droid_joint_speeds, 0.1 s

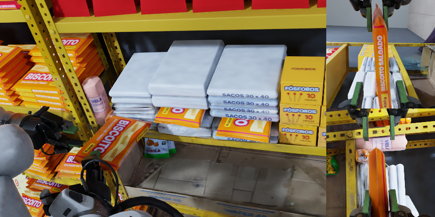R joints -17 -68 73 -138 -26 179 4, 289 257 404, 92 38 -10, 11 -1 99, 25. L joints 8 6 37 -117 -58 46 -136, 371 360 397, -14 -99 0, -10 1 -100, 44. Camera -251 -203 1042, 72 33 -62, 25 -95 -20

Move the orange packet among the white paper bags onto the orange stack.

[0.00, 0.00, 0.00, 0.00, 0.00, 0.00, 0.00, 1.00, -0.21, -0.20, -0.15, -0.29, -0.01, 0.18, -0.03, 0.52]
